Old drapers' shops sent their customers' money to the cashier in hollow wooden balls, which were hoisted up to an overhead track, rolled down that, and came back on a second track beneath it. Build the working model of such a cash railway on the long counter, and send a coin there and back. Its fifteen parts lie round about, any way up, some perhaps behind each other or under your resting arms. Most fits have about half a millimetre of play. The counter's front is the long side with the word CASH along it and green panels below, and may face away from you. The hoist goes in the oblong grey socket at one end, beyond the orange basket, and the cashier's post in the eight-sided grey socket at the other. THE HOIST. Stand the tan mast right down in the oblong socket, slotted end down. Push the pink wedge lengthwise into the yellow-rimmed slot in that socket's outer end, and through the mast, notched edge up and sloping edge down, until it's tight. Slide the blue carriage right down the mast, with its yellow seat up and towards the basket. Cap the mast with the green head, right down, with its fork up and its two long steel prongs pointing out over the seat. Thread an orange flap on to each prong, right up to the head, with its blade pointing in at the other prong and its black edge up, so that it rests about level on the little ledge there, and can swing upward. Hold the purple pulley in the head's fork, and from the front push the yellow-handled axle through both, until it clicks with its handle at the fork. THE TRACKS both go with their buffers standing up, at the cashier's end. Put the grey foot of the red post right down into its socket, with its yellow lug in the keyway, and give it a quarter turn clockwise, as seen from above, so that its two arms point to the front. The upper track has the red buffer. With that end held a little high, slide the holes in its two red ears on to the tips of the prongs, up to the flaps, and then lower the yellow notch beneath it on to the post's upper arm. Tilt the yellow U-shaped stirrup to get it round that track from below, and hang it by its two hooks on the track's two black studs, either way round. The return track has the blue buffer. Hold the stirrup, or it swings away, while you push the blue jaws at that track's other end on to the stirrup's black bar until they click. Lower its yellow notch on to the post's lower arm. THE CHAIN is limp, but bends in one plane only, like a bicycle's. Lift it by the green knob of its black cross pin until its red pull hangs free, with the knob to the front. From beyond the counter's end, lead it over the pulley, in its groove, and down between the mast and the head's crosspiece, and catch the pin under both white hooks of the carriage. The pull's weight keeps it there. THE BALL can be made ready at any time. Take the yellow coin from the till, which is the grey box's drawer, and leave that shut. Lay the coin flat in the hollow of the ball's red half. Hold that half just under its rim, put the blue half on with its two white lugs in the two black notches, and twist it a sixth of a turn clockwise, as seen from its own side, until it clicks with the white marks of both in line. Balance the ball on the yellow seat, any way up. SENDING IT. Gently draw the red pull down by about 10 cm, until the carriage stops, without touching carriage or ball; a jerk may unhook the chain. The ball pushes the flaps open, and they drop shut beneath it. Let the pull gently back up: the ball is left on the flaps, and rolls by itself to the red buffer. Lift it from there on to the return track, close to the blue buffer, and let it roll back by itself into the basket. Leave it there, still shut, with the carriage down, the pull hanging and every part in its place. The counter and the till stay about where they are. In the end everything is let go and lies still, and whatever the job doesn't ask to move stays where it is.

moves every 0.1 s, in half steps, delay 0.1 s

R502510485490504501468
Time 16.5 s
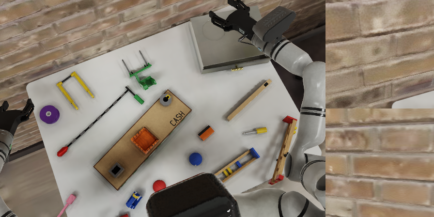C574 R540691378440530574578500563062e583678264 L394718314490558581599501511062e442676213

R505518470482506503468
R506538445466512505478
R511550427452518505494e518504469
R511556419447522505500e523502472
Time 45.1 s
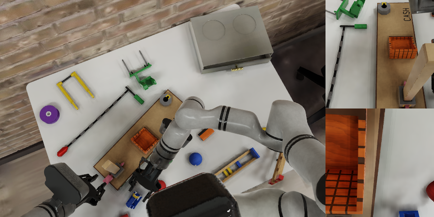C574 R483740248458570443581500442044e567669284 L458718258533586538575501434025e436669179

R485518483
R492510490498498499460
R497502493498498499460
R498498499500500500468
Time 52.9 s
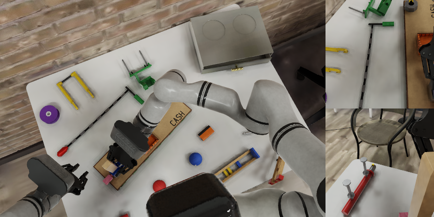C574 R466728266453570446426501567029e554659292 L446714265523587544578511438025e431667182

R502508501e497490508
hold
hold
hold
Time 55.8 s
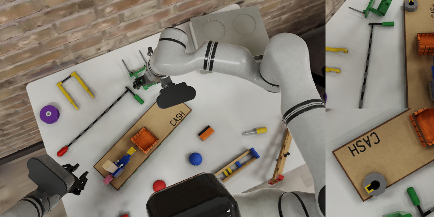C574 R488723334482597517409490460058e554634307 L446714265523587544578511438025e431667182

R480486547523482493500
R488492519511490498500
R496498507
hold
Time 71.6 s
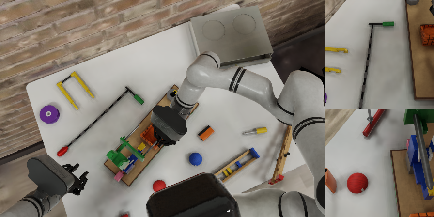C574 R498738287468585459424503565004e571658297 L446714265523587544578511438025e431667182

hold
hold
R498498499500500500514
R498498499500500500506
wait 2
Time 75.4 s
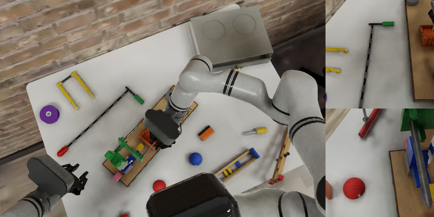C574 R495739285470587461426505567010e568657297 L446714265523587544578511438025e431667182

R476494489498502503500
R476494489
R500500500500500500500
R500500500500500500500
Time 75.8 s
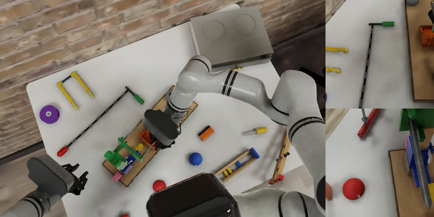C574 R495739285471587461426505567010e568657297 L446714265523587544578511438025e431667182

hold
hold
hold
hold
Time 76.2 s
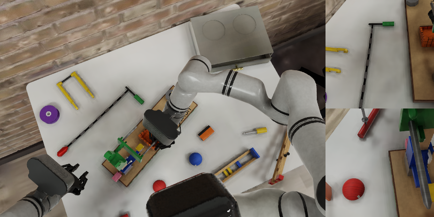C574 R495739285471587461426505567010e568657297 L446714265523587544578511438025e431667182

R498500499495498508500
R499498502490496515500
R499498502487498518500
R500498500487496520500
R500498500485500516500
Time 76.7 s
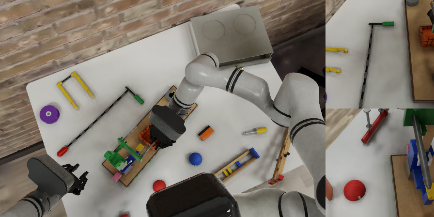C574 R495739285463581454423501564010e569659296 L446714265523587544578511438025e431667182

R500498500481502514500
R498496496485500512500
R494494494490500508500
R493492493495500504500
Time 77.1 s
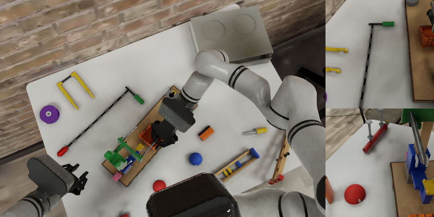C574 R495739285456572447423500564010e567660295 L446714265523587544578511438025e431667182

R493490496
R492488495
R490486494
R485488493
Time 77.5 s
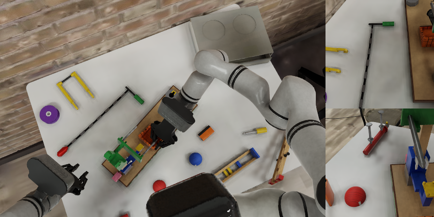C574 R494738285456572446424501564010e567660295 L446714265523587544578511438025e431667182

R482488491
R479486489497502505500
R479486489497502505500
R479486489
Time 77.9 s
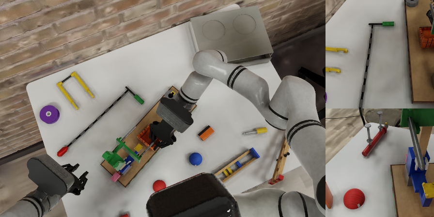C574 R493738284456572447424501565010e567660295 L446714265523587544578511438025e431667182

R479486489
R477484488
R477486488498502503500
R478486486
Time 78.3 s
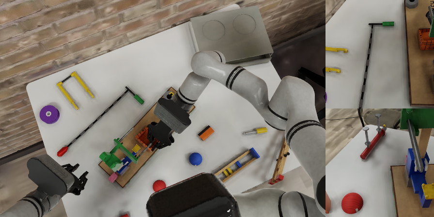C574 R492737284455572447424502566010e567660295 L446714265523587544578511438025e431667182

R480486487
R481488488
R480488487497502505500
R481488488
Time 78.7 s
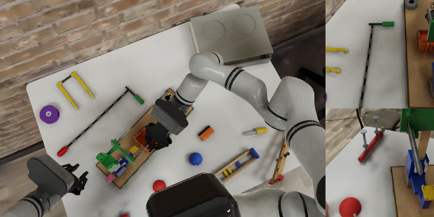C574 R490736283455572447425502566010e566660295 L446714265523587544578511438025e431667182

R486490491
R488490493
R488490493
R488490493
R488490493
R488490493
R488490493
R502484504499500502500
R514478516
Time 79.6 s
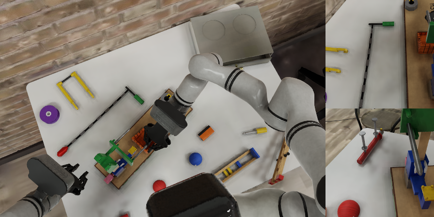C574 R489736282454572447425501567010e567660295 L446714265523587544578511438025e431667182

R524470522501498503517
R529470525505494503517
R527474510513480513511
R525480497521466523500
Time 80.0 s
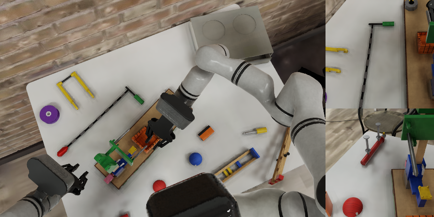C574 R493730285454571447422496563025e570658296 L446714265523587544578511438025e431667182

R526486486526456530500
R525490483528450534500
R525494480530450535500
R523494479530448535500
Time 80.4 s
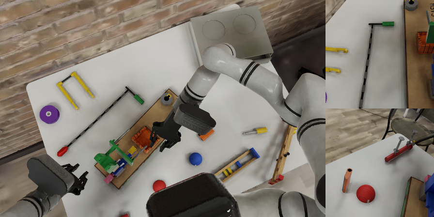C574 R496727282455571446411466530026e575659296 L446714265523587544578511438025e431667182

R521496478530448535500
R519498477530448535500
R519500474530448535500
R519500474529448537500
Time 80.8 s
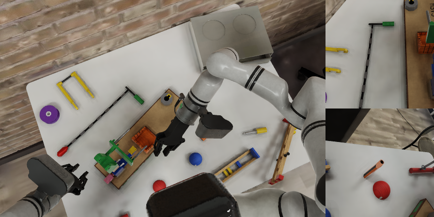C574 R500726277457571444421440485026e579660294 L446714265523587544578511438025e431667182

R518500476529448537500
R519502474529450537500
R515502472526450538500e511514483
R514504474527448536500
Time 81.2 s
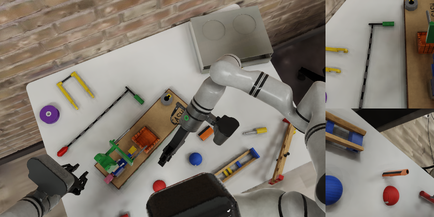C574 R502725272458571443455429445026e582661292 L446714265523587544578511438025e431667182

R512500470528448539500
R515500469526448540500
R515504472526448538500
R513504473526448538500
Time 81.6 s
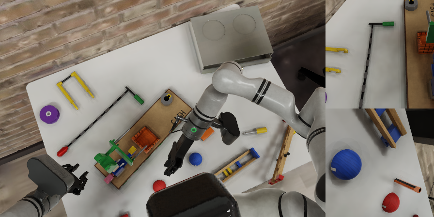C574 R504725266460570441503437422026e584664290 L446714265523587544578511438025e431667182

R512502470526448540500
R513502468526450540500
R515502469525450539500
R514504471525448539500
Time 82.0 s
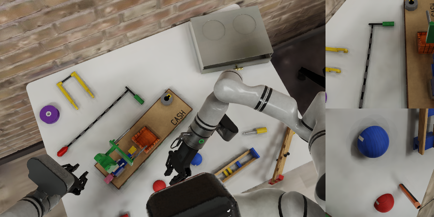C574 R506725259462570440551462423026e586665288 L446714265523587544578511438025e431667182

R514504471525450539500
R514502471522452540500
R513500480515466529500
R509500486511478516500
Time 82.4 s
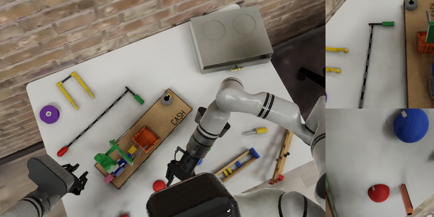C574 R509726253463570438582493443026e588666286 L446714265523587544578511438025e431667182

R506502494506488509500
R504502500
R503502502
hold
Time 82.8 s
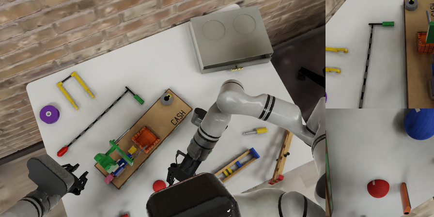C574 R509726252464570438586500449026e589666285 L446714265523587544578511438025e431667182

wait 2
R506512506
R508524510
R504526500
R498524489
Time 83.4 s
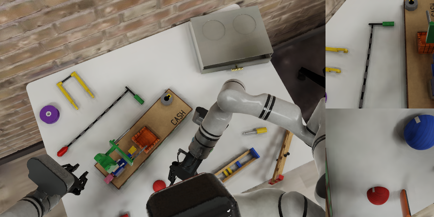C574 R511729253464570438586500449026e589666285 L446714265523587544578511438025e431667182

R488524481
R486526477
R486524474
R486524477
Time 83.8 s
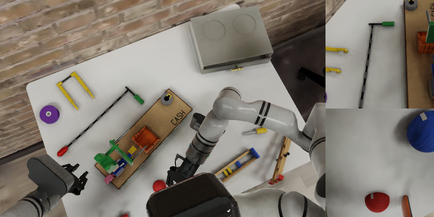C574 R509734250464570438586500449026e587668282 L446714265523587544578511438025e431667182

R487522480
R488518481
R493510489500500500474
R498502496500500500474
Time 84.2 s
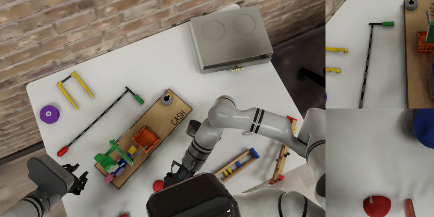C574 R506738246464570438586500449016e586671280 L446714265523587544578511438025e431667182

R500500500500500500485
R500500500500500500491
R501500498500500500491
R501500498500500500491
R500500500
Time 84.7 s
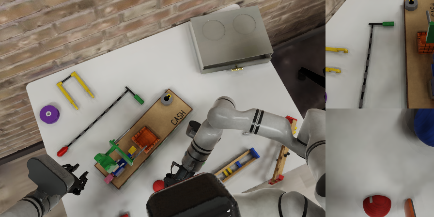C574 R506738246464570438586500449010e585671280 L446714265523587544578511438025e431667182

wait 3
R500486500
R500468500
R505454508498504499491
R509450515498506499491
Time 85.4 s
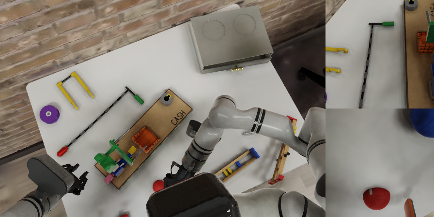C574 R506734246463570438586499448010e587670281 L446714265523587544578511438025e431667182

R520444536492522495491
R530438554484538492491
R532444570474552488491
R526446575468560487491
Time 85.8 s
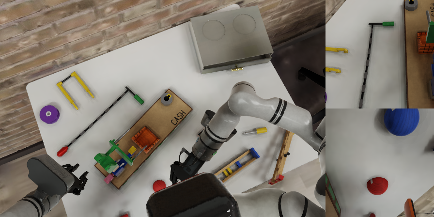C574 R510721254453566441573491433010e595666281 L446714265523587544578511438025e431667182

R515456573463562488491
R508464566460562489491
R498472563456558491491
R494476562454556494491
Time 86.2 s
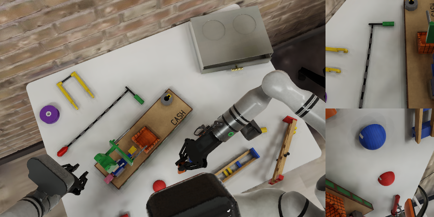C574 R512713269434555449536464414010e605664276 L446714265523587544578511438025e431667182

R488482561450554497491
R484484556447552497491
R477486554445550501491
R475488555444548502491
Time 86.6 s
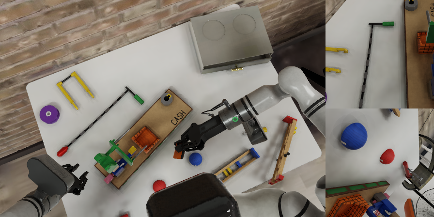C574 R509709283416538462499429430010e606666271 L446714265523587544578511438025e431667182

R470490552440544505491
R463490550441540507491e464530482
R456494548439538511491e455532486
R450494542438534513491
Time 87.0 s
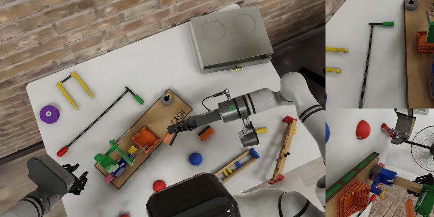C574 R503708293406524475486407465010e601670268 L446714265523587544578511438025e431667182

R441496541435530516491
R432496540436528519491
R433496524450520516491
R439494514464514512491
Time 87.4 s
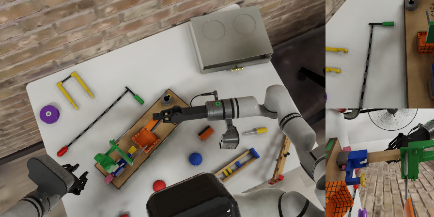C574 R492709301401506489493401512010e590675268 L446714265523587544578511438025e431667182

R458502499481508507491
R473506487493502503491
R486506491
R496504495
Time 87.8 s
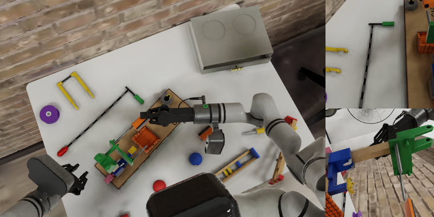C574 R485709301400501494498403524010e584677267 L446714265523587544578511438025e431667182

hold
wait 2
R497498498
R494498494
R493498493
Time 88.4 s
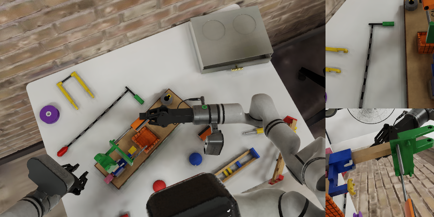C574 R484709300400501494498403524010e584677267 L446714265523587544578511438025e431667182

R493498493
R493498493
R494500491
R494500491
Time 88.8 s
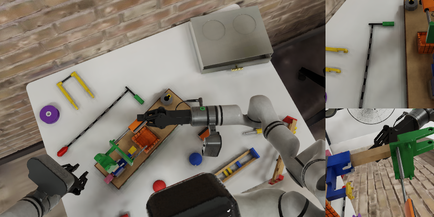C574 R483709299400501494498403524010e584678265 L446714265523587544578511438025e431667182

R492498490e513498499
R491498487e514498500
R495498492
R496500495
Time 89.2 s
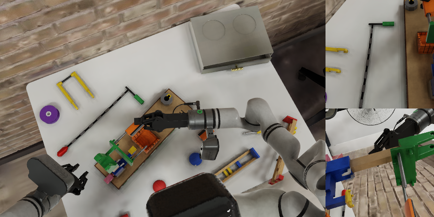C574 R481708296400501493498403524010e585678264 L446714265523587544578511438025e431667182

R493500493
R490498489
R490498489
R492498490
